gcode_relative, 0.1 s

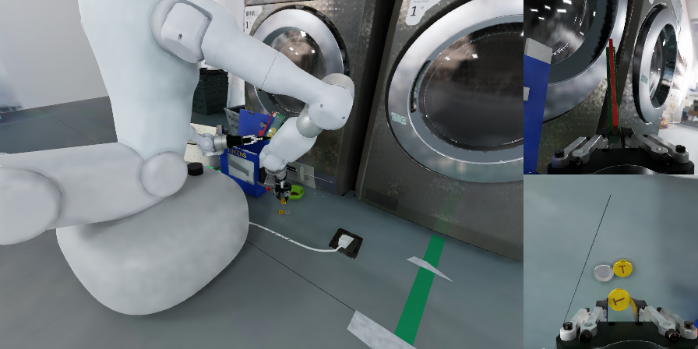R 392 -206 67, 41 11 -91, -30 95 -2, 27. L 457 -66 310, 54 -83 13, -83 -49 26, 13. Camera -395 -740 728, 67 56 -49, 64 -77 0

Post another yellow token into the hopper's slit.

T1 G91 G1 X1.4 Y0.5 Z1.0 A0.1 B-0.9 C0.7 S21.8
T2 G91 G1 X0.0 Y0.0 Z0.0 A0.0 B0.0 C0.0 S0.0
